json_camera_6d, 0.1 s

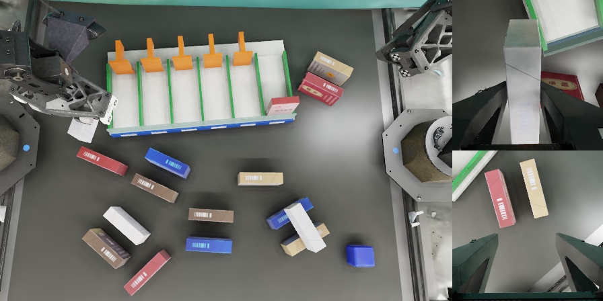R 278 -183 522, -36 -11 93, 67 -72 18, 44. L -263 -68 570, -7 21 97, 97 25 2, 19. Camera 677, 4 -21 -98
{"right": {"position": [0.278, -0.183, 0.522], "rotation": [-0.644, -0.690, -0.330, 0.674, -0.716, 0.181], "gripper": 0.044}, "left": {"position": [-0.263, -0.068, 0.570], "rotation": [0.241, -0.944, 0.224, 0.968, 0.251, 0.016], "gripper": 0.019}}

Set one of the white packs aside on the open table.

{"right": {"position": [0.278, -0.183, 0.522], "rotation": [-0.645, -0.690, -0.329, 0.674, -0.716, 0.181], "gripper": 0.043}, "left": {"position": [-0.312, -0.099, 0.608], "rotation": [0.075, -0.974, 0.214, 0.996, 0.085, 0.038], "gripper": 0.007}}
